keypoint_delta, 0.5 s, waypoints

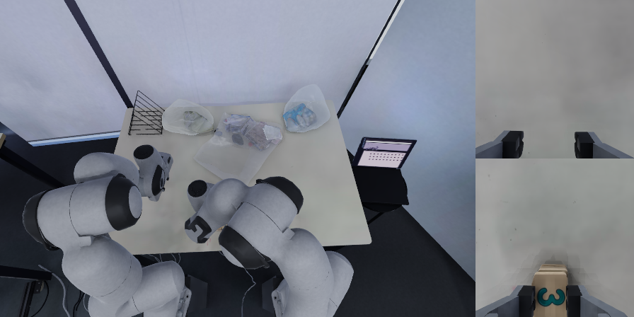R -147 1124 337, 0 100 0, 19 0 98, 24. L -332 1061 448, 1 100 -1, 21 0 98, 41. Camera 1158, 0 88 48, 100 1 0

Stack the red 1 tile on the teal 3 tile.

R500500500498500483502500518 L500500500501500500500500500
